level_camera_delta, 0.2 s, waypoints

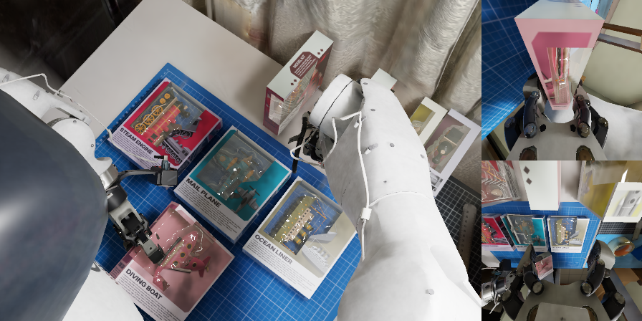R 159 903 301, 5 100 7, 80 0 -60, 105. L -157 993 175, 52 57 -63, 45 -82 -36, 41. Camera 1092, 0 94 33, 100 0 0

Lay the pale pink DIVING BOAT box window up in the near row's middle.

R500500500500500500501 L499502499500500500493
